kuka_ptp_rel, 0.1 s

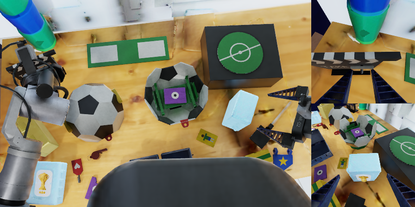R joints 1 -85 30 -92 23 -47 -24, 303 -306 145, 34 76 -55, 91 -41 0, 102. L joints -15 23 -8 -96 -5 62 47, 486 337 64, 67 26 -70, 37 -93 0, 41. Camera 139 2 888, 26 -1 -97, -4 -100 0

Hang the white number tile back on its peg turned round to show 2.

R: GRIP(103.4)
L: PTP_REL {A1 0.33, A2 -0.02, A3 0.10, A4 -0.07, A5 -0.22, A6 -0.64, A7 -0.15}
L: GRIP(58.2)
